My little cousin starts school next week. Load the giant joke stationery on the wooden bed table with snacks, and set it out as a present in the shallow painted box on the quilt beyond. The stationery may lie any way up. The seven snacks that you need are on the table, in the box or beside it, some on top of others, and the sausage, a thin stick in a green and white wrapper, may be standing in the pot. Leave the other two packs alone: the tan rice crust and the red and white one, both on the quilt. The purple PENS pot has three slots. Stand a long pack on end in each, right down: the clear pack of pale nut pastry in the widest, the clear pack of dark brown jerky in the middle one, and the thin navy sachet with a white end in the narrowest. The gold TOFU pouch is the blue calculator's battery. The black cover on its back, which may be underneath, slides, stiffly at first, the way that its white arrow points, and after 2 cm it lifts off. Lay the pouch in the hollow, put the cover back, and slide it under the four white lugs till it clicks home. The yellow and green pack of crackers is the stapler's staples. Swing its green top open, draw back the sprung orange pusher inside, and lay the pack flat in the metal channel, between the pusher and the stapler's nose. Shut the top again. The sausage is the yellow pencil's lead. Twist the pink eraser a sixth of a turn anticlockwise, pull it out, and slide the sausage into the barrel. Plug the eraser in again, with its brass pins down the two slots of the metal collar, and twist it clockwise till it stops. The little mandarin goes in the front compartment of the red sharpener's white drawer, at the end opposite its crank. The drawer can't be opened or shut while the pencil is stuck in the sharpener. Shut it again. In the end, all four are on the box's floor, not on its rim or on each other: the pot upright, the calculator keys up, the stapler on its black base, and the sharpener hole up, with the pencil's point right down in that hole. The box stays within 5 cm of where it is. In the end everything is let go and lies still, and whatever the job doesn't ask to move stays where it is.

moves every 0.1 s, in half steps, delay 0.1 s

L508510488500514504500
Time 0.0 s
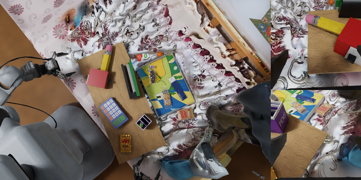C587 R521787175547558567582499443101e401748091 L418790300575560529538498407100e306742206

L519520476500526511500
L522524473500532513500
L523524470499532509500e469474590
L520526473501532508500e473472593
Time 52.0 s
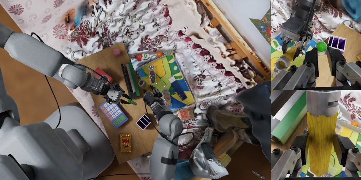C587 R514800270473577559570474566037e520740137 L494761250568565466460495409013e367676315

L478494555491494488500
L474500567490490489500
L481502541492494495500
L485504535494494496500
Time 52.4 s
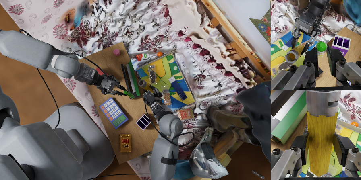C587 R514800270473577559570474566037e520740137 L489760259574558465462492408013e354682313

L486504533493496492500
L486508533492494495500
L489510528494494496500
L491504521496498495500
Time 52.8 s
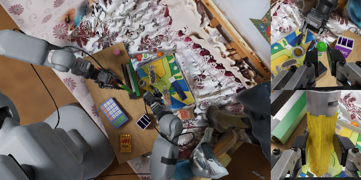C587 R514800270473577559570474566037e520740137 L487760266577553465465489407013e347685312

L491506516495498498500
L495504515
L493504511497498499500
L494502513497498497500
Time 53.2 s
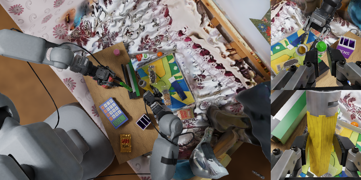C587 R514800270473577559570474566037e520740137 L486761269579550465466488407013e344687311

L494504513
L495504510497498499500
L498502505
hold
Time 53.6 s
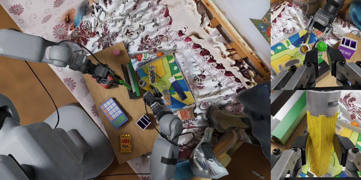C587 R514800270473577559570474566037e520740137 L485761271580548465467487406013e343688310

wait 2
L510510522495500487500
L524520547491498476500
L524542559490494478500
L526546554492496477500
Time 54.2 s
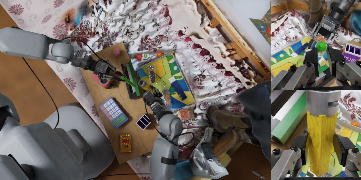C587 R514800270473577559570474566037e520740137 L488762276586536464466487407013e346690312

L526548524494498489500
L527550503
L529536485
L527536486
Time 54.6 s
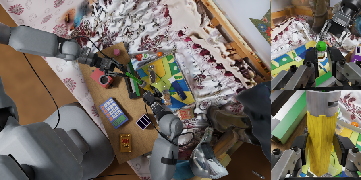C587 R514800270473577559570474566037e520740137 L494771280589528464466487407013e357693315

L527536486
L527536486
L525532487
L522528490
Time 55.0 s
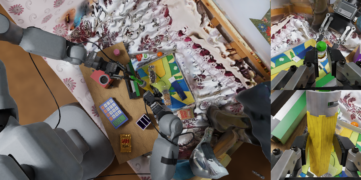C587 R514800270473577559570474566037e520740137 L499778277589529463466487407013e366696317

L519522493
L511512496
L509510497
L510508498
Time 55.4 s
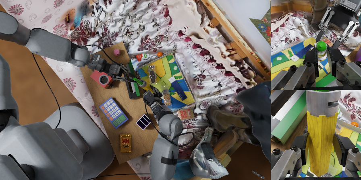C587 R514800270473577559570474566037e520740137 L502782276588529463466486407013e372698318

L509510497
L510508498
L509508497
L509508497
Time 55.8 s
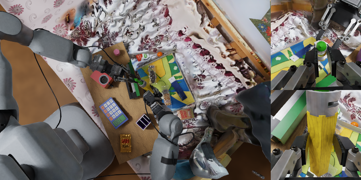C587 R514800270473577559570474566037e520740137 L503784275588529463466486407013e374699318

L509508497
L506504498
hold
hold
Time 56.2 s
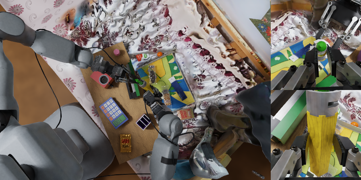C587 R514800270473577559570474566037e520740137 L505786274589529463466486407013e376700318

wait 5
L500498500500500500522
L500498500500500500522
L500498500500500500516
L500498500500500500505
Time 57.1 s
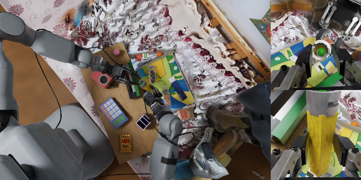C587 R514800270473577559570474566037e520740137 L505786274589529464466486407032e376700318

hold
hold
hold
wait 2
L474494512502500499525
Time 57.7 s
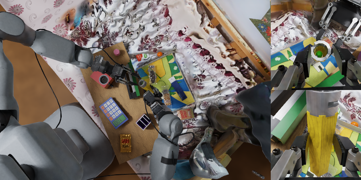C587 R514800270473577558570474566037e520740137 L505785274589529464466486407034e374700318

L447486524504500500525
L443486525503500503517
L461496523515506507505
L473504525532510512500
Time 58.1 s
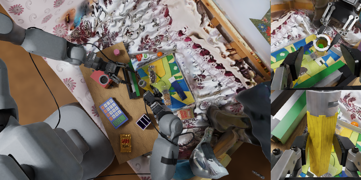C587 R514800270473577558570474566037e520740137 L495784279587533464465491407058e366696317

L480504533536512512500
L483504530535514513500
L484508532533514514500e485476495
L483506530533516514500e490478495
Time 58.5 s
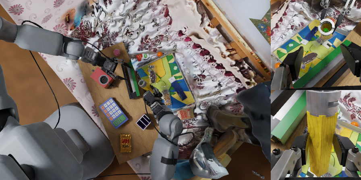C587 R514800270473577559570474566037e520740137 L491786285580549467457509410058e363690317

L486506531533516514500
L487506528531518514500
L484508527531520514500
L485510533532520516500
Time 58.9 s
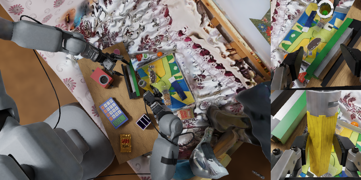C587 R514800270473577559570474566037e520740137 L488788290570565470444523420058e363684316

L485510535530520517500
L485508535530522517500
L483510536528524517500
L483510536528524517500
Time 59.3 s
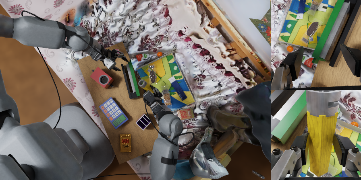C587 R514800270473577559570474566037e520740137 L484790296557578475429531436058e368677315

L484512538526524518500
L483510534524524519500
L484510538524526519500
L483510536524528519500
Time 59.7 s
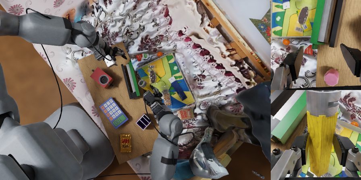C587 R514800270473577559570474566037e520740137 L480792303541589481415530457058e376671314

L486510537522528520500
L483510536520528520500e546486492
L484510538518528521500e548490491
L485512533517528522500
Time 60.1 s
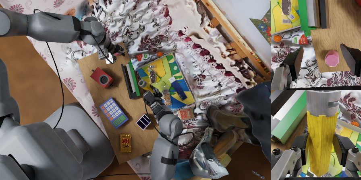C587 R514800270473577559570474566037e520740137 L476794309524596488405522480058e386666312

L486512533514526520500
L485512529511522517500
L488510526509518514500
L492508514505510509500
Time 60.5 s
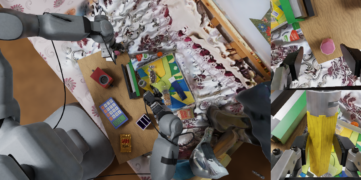C587 R514800270473577559570474566037e520740137 L474796315510599494401510499058e395665310

L493506511505508507500
L490508514505510509500
L490508514506510511500
L490506514504510511500
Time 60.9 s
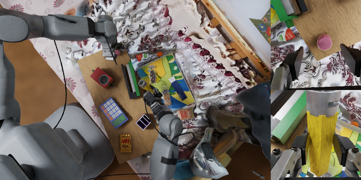C587 R514800270473577559570474566037e520740137 L473797317504600497400505506058e399664309

L490506514503512509500
L493506515505508507500
L495506508
L497504503
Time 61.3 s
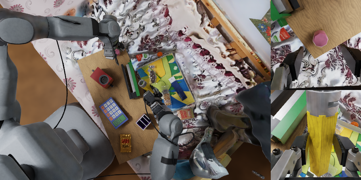C587 R514800270473577559570474566037e520740137 L472797319499600499401499512058e403665308

L497504503
L497502503
L497502503
L496502501
L496502501
L497502503
L497502503
L496502501
L497502503
L497502503
L497502503
L497530503
L497554503
L493548498
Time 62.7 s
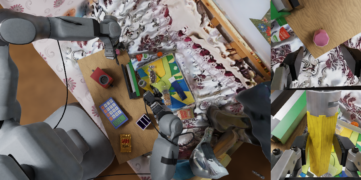C587 R514800270473577559570474566037e520740137 L472800319499600500401499513058e404666308

L496538500
L501534504
L498534501
L498520501
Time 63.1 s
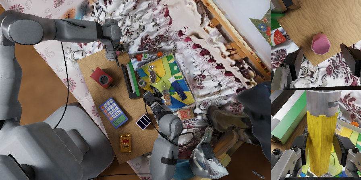C587 R514800270473577559570474566037e520740137 L471808319499600499401499513058e407671309

L499516503
L501518504
L499518503
L498516501
